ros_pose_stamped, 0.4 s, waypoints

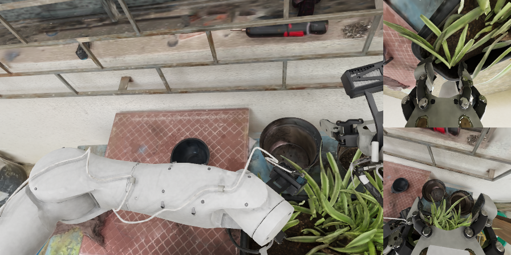R 457 -340 355, 79 22 -57, 28 -96 2, 120. L 273 -176 166, 6 -5 -100, -62 -79 0, 57. Camera 151 -202 872, 45 29 -85, 14 -96 -25
right_pose: {position: {x: 0.4566, y: -0.3404, z: 0.3551}, orientation: {x: -0.877, y: -0.131, z: -0.459, w: 0.055}}
right_gripper: {position: 0.1202}
left_pose: {position: {x: 0.2731, y: -0.1760, z: 0.1665}, orientation: {x: 0.945, y: -0.326, z: 0.038, w: 0.011}}
left_gripper: {position: 0.0566}

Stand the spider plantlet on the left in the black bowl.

left_pose: {position: {x: 0.2727, y: -0.1745, z: 0.1396}, orientation: {x: 0.945, y: -0.326, z: 0.034, w: 0.013}}
left_gripper: {position: 0.0504}
